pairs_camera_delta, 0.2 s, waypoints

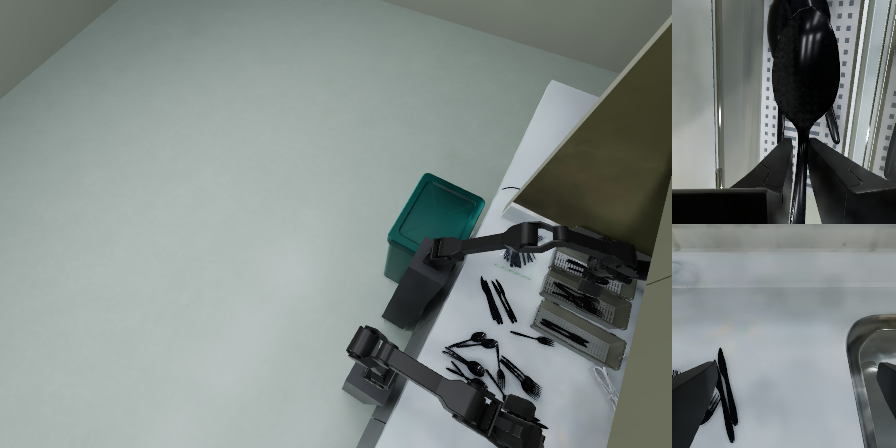R 425 521 838, 66 65 39, -53 76 -37, 85. L 846 146 1224, 28 14 95, -39 92 -2, 6. Camera 1263, 0 -44 -90

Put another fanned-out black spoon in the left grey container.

R: position x=+0 y=+0 z=+0 | L: position x=+13 y=+8 z=+37 rotation rx=+0.1 ry=-0.1 rz=+0.5 grip=-4
